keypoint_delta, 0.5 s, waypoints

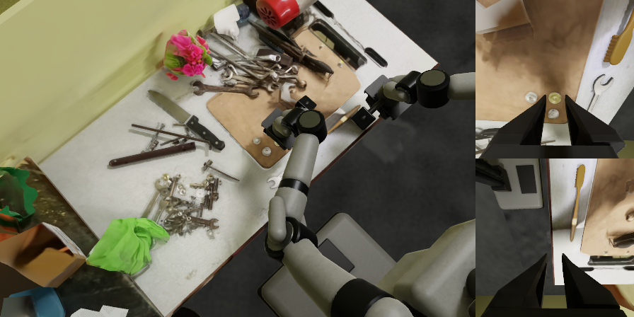R 363 1115 454, 0 100 0, -66 0 75, 24. L 117 1215 409, 0 100 1, 72 0 -70, 33. Camera 1238, 0 96 28, 100 0 0

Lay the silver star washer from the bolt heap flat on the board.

R501500499501501498495500505 L451470461492500511504500485
